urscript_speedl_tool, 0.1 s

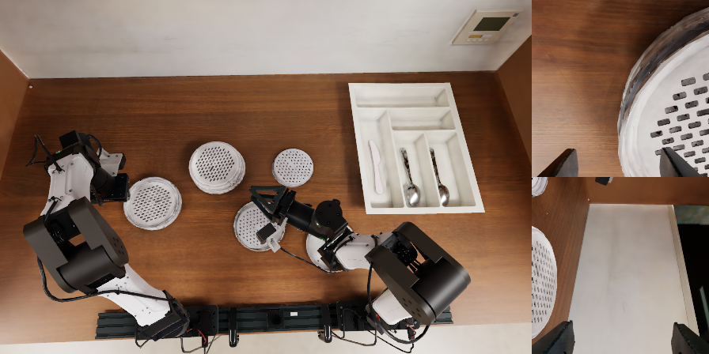R -11 750 244, -89 2 46, -2 -100 2, 49. L -380 865 272, 1 100 0, 100 -1 6, 42. Camera 931, 2 93 36, 100 -2 0

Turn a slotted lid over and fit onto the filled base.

speedl(in_tool([0.000, 0.000, 0.000, 0.00, 0.00, 0.00]), a=5) # right
rq_move(120) # right
speedl(in_tool([-0.002, -0.002, 0.025, 0.00, 0.00, 0.00]), a=5) # left
rq_move(141) # left
